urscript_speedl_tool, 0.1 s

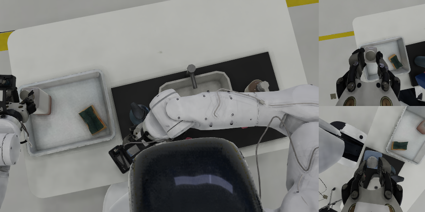R -73 1140 49, -43 84 -32, -58 1 81, 32. L -395 1140 205, 0 73 68, 100 -1 1, 30. Camera 1348, 0 99 15, 100 0 0

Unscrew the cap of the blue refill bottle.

speedl(in_tool([0.000, 0.000, 0.000, 0.00, 0.00, 0.00]), a=5) # right
rq_move(255) # right
speedl(in_tool([0.001, 0.009, 0.003, -0.02, -0.29, -0.01]), a=5) # left
rq_move(255) # left
